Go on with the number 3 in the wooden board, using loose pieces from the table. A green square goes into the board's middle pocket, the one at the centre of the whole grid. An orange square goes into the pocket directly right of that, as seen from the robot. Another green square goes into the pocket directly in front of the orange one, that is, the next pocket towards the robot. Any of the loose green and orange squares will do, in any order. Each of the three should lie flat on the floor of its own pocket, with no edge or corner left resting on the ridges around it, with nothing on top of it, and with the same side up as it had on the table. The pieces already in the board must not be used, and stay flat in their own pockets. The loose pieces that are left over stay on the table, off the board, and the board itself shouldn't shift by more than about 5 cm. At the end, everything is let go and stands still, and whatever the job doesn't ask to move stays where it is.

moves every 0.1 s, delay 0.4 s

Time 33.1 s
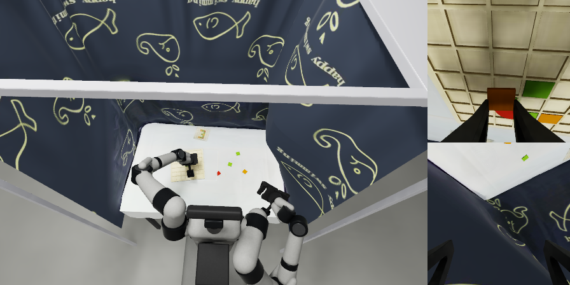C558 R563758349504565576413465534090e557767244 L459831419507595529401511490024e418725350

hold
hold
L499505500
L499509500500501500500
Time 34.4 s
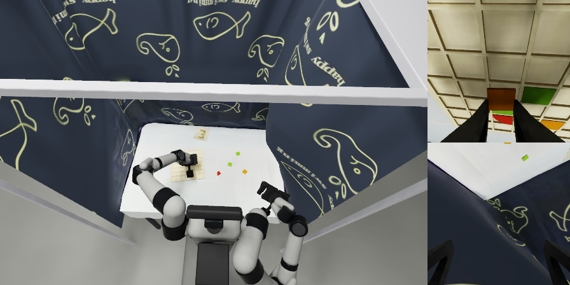C558 R563758349504565576413465534090e557767244 L457833419508595531401511491024e418727351

L500501492
L499501494
L499501495
L499501496
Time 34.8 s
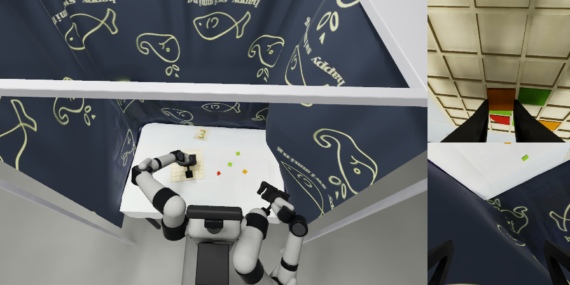C558 R563758349504565576413465534090e557767244 L457833418508595531401511491024e418727350

L499501496
L499501496
L499501496
L499501497
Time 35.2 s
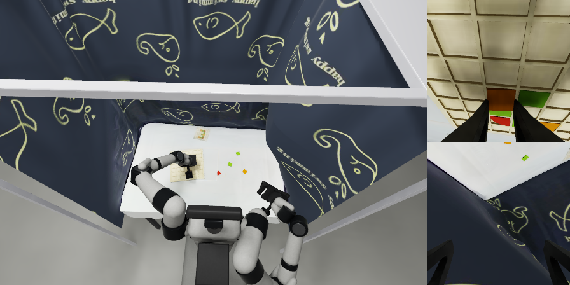C558 R563758349504565576413465534090e557767244 L457833418508595531401512491024e417726350

L500501498
hold
L500500499500500501514
L500499499500500501507
L500497500
L499497501
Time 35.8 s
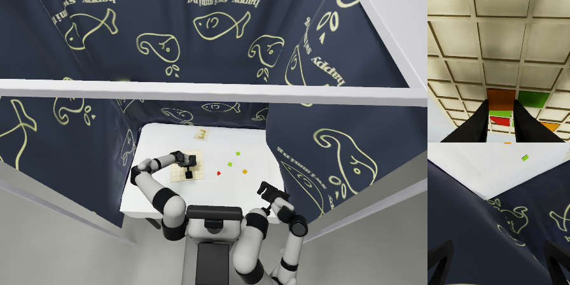C558 R563758349504565576413465534090e557767244 L457833417508595530401511491024e417726350

L499491501500500500506
L501486501500500500506
L501484500497499502500
L501485498494499505500
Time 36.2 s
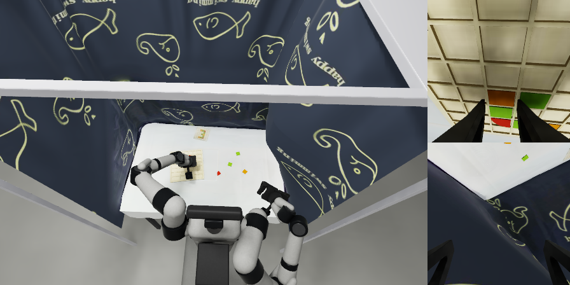C558 R563758349504565576413465534090e557767244 L456833417507595530401510492031e417725349

L503486497492500506500
L505485499492500506500
L505489503496500503500
L502493506
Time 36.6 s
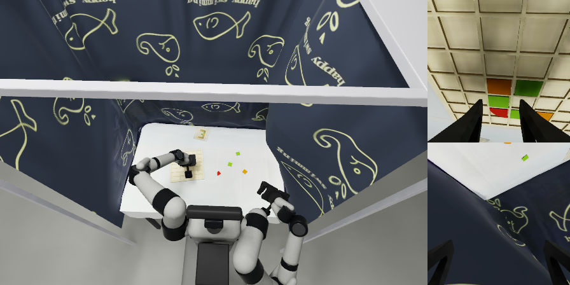C558 R563758349504565576413465534090e557767244 L455829416504596527401507490036e417723349

L500497503
L500498503
L501499502
L501498503
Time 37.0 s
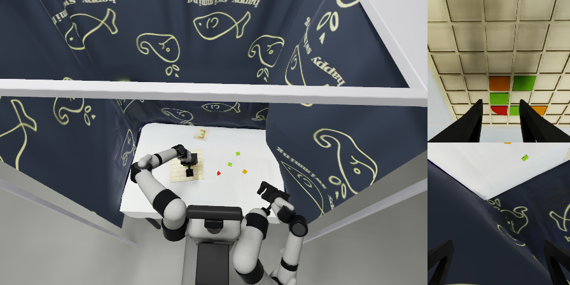C558 R563758349504565576413465534090e557767244 L457826414498598519400500491036e419720350

L500498503
L501499502
hold
hold
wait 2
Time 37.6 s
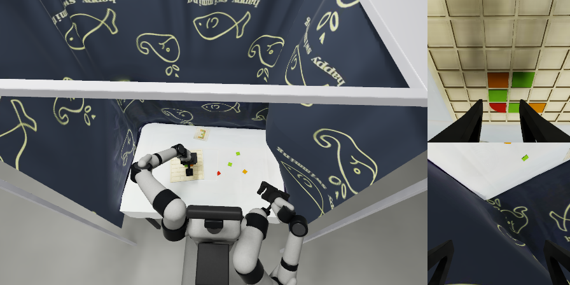C558 R563758349504565576413465534090e557767244 L456825415498598519400500490036e419720351

hold
L515500501499492500500
L529500502498485499500
L527500502500490498500
L531502499499491497500
L531503500497486498500
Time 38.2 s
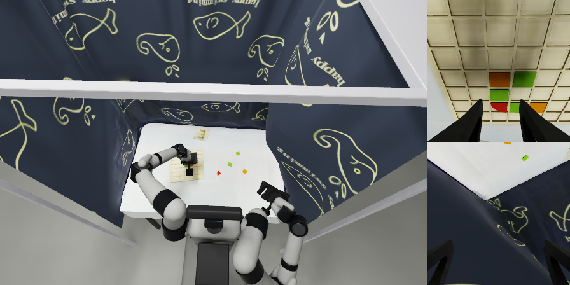C558 R563758349504565576413465534090e557767244 L457825415497598519401500488036e419721351

L525502500498490499500
L532501500499490498500
L533501500498485498500
L526501500498489498500
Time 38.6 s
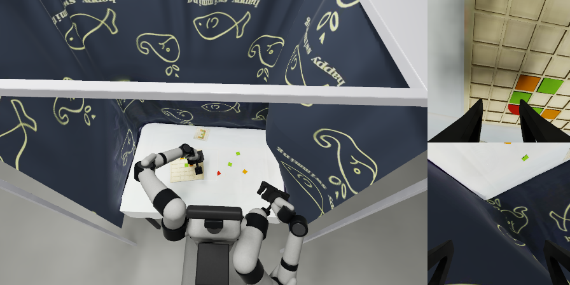C558 R563758349504565576413465534090e557767244 L466825416496599516405501469036e422723353

L533501498498491497500
L534502500497486498500
L526502499498489499500
L531501499498490498500
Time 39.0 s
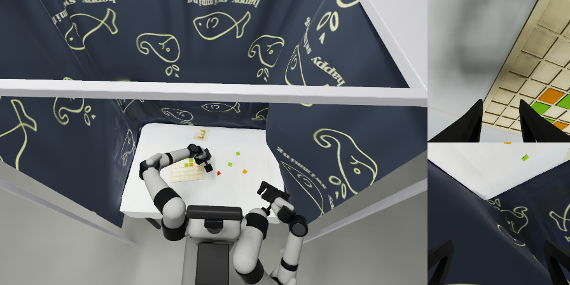C558 R563758349504565576413465534090e557767244 L477825417495599513412502453036e426726356

L530502501498485498500
L524502501498488499500
L530502498498489498500
L531503501497485498500
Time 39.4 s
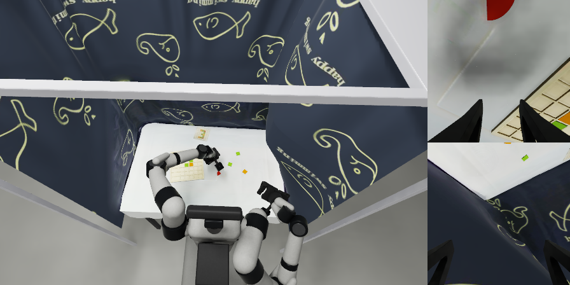C558 R563758349504565576413465534090e557767244 L490825417497599510420504440036e432730359

L522503502498489499500
L529503499498490498500
L528505500498486499500
L525505500498488499500
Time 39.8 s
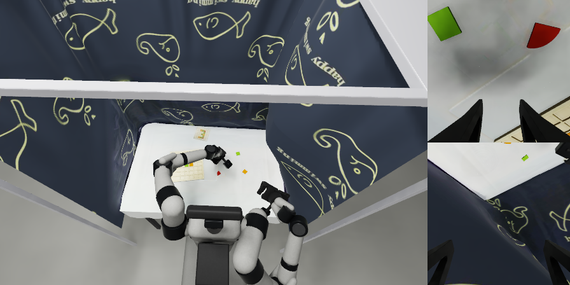C558 R563758349504565576413465534090e557767244 L500825418497600507434504425036e439735361

L524506497498492498500
L518507499498492499500
L513507500498492499500
L512506499499494499500
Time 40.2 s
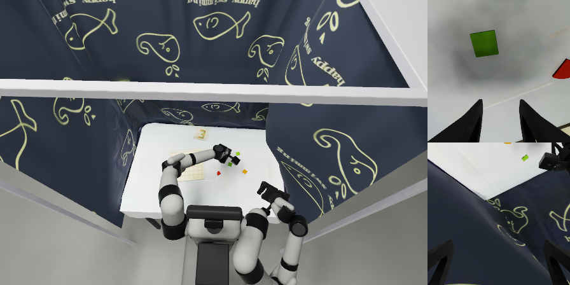C558 R563758349504565576413465534090e557767244 L510826419498600505448503415036e448739363

L510504500499495500500
L508504500500496500500
L505502500
L501504501
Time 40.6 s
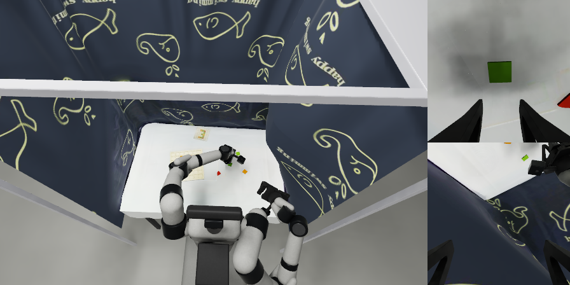C558 R563758349504565576413465534090e557767244 L517828419500600502457502410036e455743363

L498505502
L498507502
L500506502
L501505502
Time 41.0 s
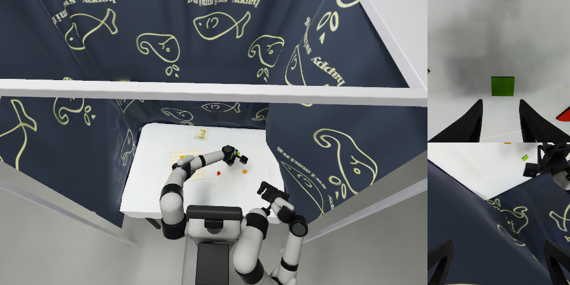C558 R563758349504565576413465534090e557767244 L520830418501600500461501408036e458744363

L501502502
L500501502
L500500503
L500500503
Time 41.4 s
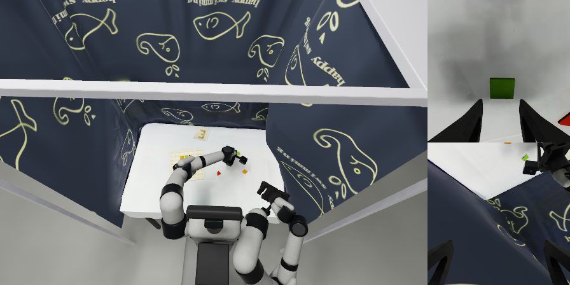C558 R563758349504565576413465534090e557767244 L519832418500600500462500407036e459745363

L500500503
L500500502
hold
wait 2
L498503499
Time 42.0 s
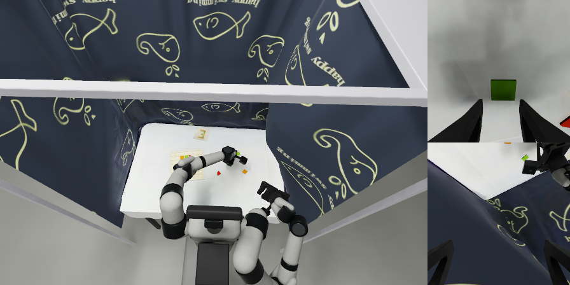C558 R563758349504565576413465534090e557767244 L519832418500600500462501407036e459745363

L497505498
L497506498
L497506498
L497504499
L499504499
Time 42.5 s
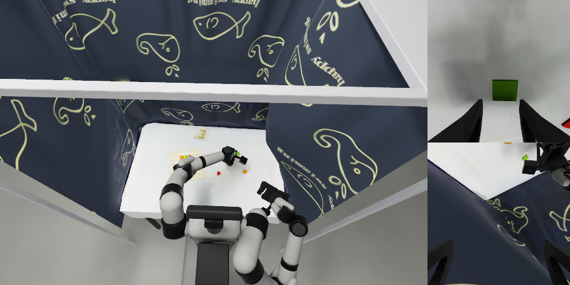C558 R563758349504565576413465534090e557767244 L519833418501600501462501407036e459746363

L500505499
L500506499
L501503499
hold
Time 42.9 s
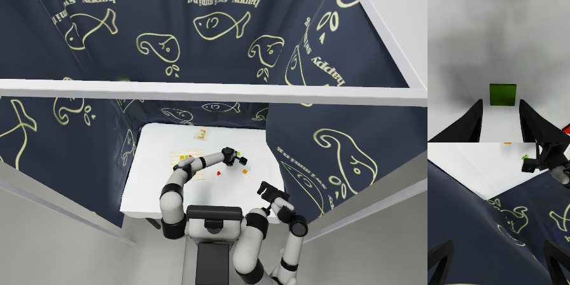C558 R563758349504565576413465534090e557767244 L519834418501600501462502407036e459747363

hold
hold
hold
L499501500
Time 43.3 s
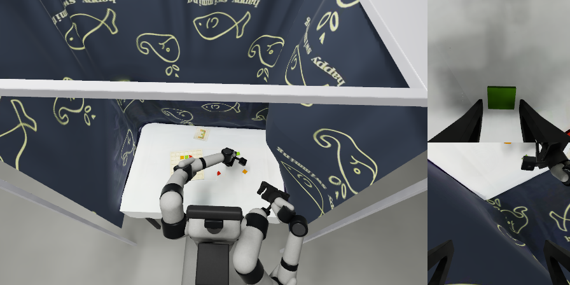C558 R563758349504565576413465534090e557767244 L519836418501600501462501407036e459747362

L499502500
L500501500499500500482
L500501500499500500482
L500500498499500500490
L500500498499500500495
L500499498500500500495
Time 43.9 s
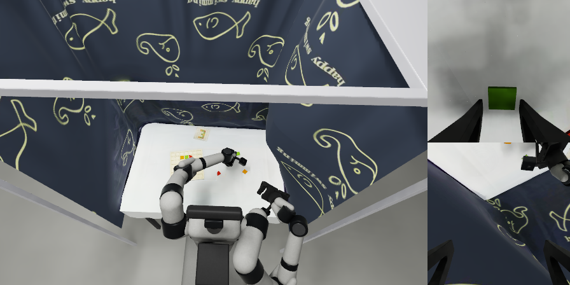C558 R563758349504565576413465534090e557767244 L519836418500600501462501407028e459747362

L500499499500500500495
L501499499499500500505
L500500498
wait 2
L500493499
L500485499
L500487500
L499495500
L498501499
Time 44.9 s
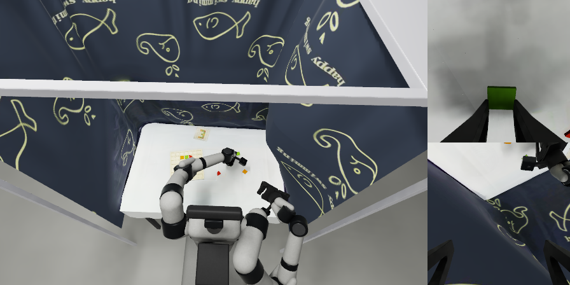C558 R563758349504565576413465534090e557767244 L519835418501600501462501408024e459747363

L498502498
L499501498
L499501499
hold
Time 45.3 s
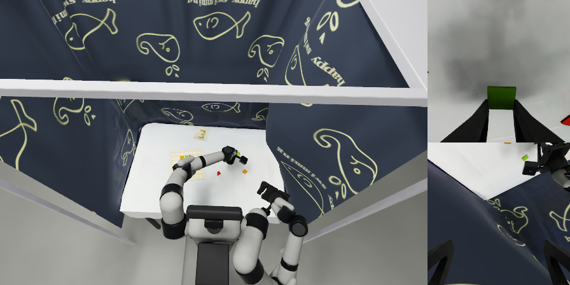C558 R563758349504565576413465534090e557767244 L520831418501600502461502408024e458745363

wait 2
L489491498502505500500
L477482497503510501500
L463483500505515502500
L458488503507517502500
L472495502505511501500
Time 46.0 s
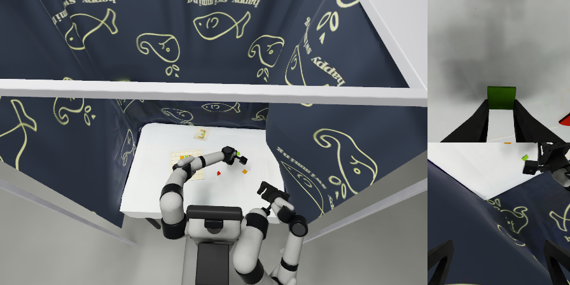C558 R563758349504565576413465534090e557767244 L519831417500600501461501408024e456744363

L473497501505511501500
L472496500506516500500
L475497501505512501500
L469498505505511502500
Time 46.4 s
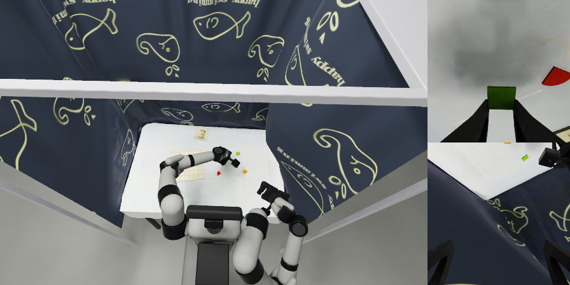C558 R563758349504565576413465534090e557767244 L507827415499600505444504417024e443738362

L469497502507516501500
L478496500505512500500
L471497502505511501500
L470496501506517501500
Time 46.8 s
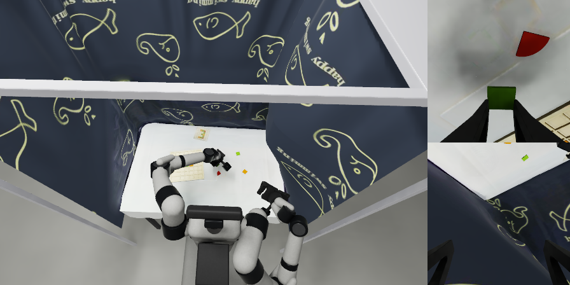C558 R563758349504565576413465534090e557767244 L497827414499600509431506428024e434734359

L478497499505513501500
L472498501505511501500
L472497499506516500500
L478497499504512500500
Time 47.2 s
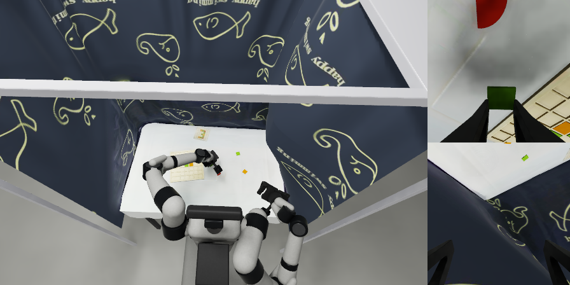C558 R563758349504565576413465534090e557767244 L487827414501599515418510444024e427730356

L471499501504511502500
L474499500505516501500
L477499500504512501500
L473501502504508501500
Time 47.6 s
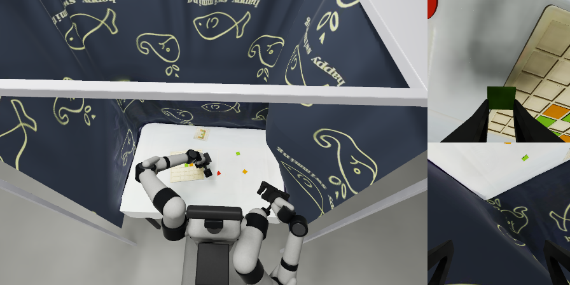C558 R563758349504565576413465534090e557767244 L476827412503598520409511460024e421726353

L481501502504510500500
L483503500503509501500
L484503501503507501500
L487501502503506500500
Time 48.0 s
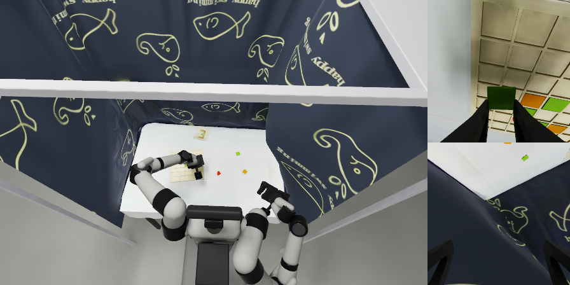C558 R563758349504565576413465534090e557767244 L466827412506597524403512477024e417723349

L492500501501504500500
L495502501
L498503502
L499504502
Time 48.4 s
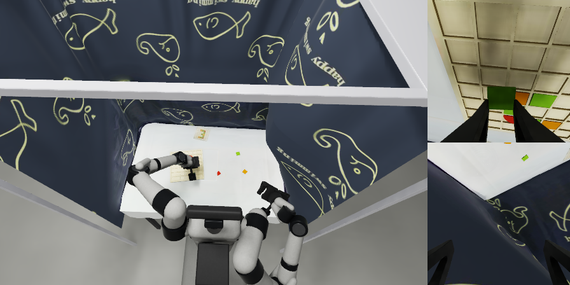C558 R563758349504565576413465534090e557767244 L461829411508596527401512488024e416722348

L501505501
L502506501
L502506502
L501503502
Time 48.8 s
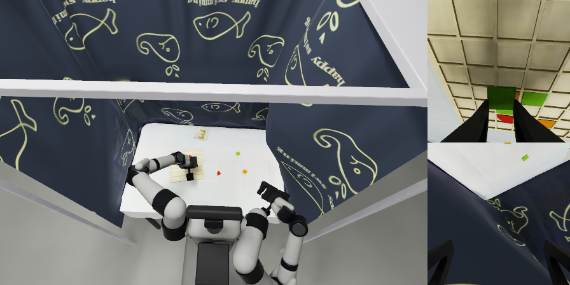C558 R563758349504565576413465534090e557767244 L458830412508596527401511489024e415722348

L502500502
L502499503
L502499503
L502499503
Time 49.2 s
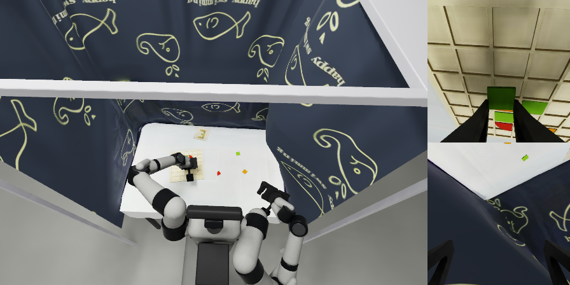C558 R563758349504565576413465534090e557767244 L458832411508596527401511490024e416723348

L502499503
L501499502
hold
hold
L498502501
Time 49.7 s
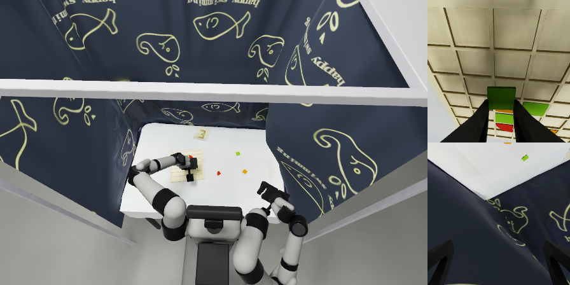C558 R563758349504565576413465534090e557767244 L459832411508596527401511491024e416724348

L497505500
L495504498
L495502496
L494500497
L494500497
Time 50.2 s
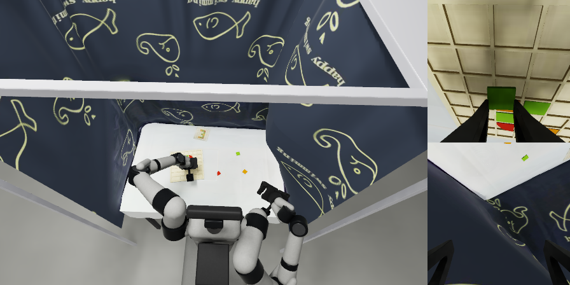C558 R563758349504565576413465534090e557767244 L458833412508596528401511491024e416724348

L496500496
L498500494
L498500493
L499501492
